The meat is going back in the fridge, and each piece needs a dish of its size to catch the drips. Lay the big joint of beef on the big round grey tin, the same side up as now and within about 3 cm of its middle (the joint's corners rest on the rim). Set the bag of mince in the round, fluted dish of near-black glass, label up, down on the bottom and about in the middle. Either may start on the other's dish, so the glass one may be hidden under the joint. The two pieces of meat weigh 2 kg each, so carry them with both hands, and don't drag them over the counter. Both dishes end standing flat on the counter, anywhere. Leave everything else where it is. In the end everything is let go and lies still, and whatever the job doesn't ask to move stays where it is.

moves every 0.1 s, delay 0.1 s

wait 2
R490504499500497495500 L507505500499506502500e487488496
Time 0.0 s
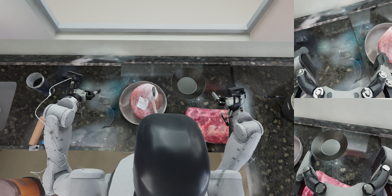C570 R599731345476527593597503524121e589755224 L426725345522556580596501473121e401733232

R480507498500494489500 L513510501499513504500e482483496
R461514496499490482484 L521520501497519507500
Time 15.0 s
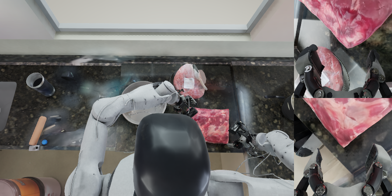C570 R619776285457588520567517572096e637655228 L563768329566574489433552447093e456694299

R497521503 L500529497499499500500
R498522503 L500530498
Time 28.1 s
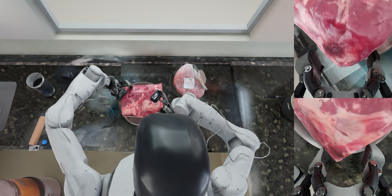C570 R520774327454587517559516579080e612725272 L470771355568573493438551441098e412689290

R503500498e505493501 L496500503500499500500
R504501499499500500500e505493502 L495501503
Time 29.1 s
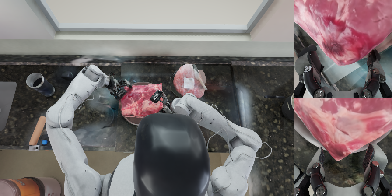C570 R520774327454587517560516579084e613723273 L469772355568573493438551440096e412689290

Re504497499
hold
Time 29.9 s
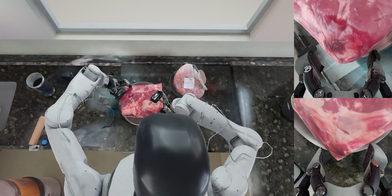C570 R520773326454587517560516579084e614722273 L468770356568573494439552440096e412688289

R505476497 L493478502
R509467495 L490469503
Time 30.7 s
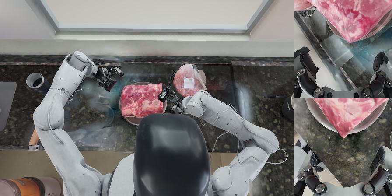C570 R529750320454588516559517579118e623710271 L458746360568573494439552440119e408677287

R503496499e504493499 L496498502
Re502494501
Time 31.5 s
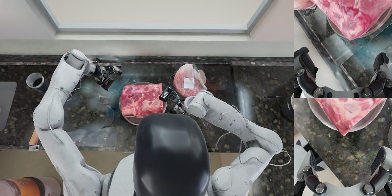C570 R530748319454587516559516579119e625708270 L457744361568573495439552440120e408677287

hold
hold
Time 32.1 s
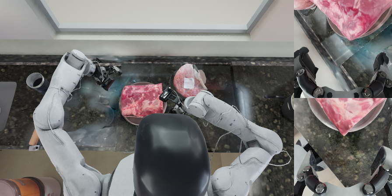C570 R530748319454587516559516579119e625708270 L457745361568573495439552440120e408677287

hold
hold
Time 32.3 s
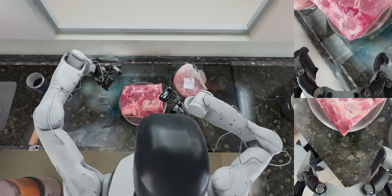C570 R530748319454587516559516579119e625708270 L457745361568573495439552440120e408677287

done
